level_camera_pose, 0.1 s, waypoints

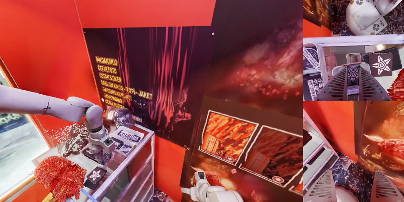R 250 857 381, -1 88 48, 100 2 -1, 119. L -254 627 422, 0 100 0, -57 0 -82, 31. Base. Camera 644, 0 50 87, 100 0 0
R563714345499588548600502499119 L437657355500600500443500418031 B500500500

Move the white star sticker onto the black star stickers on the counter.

L436650355500600500444500417028
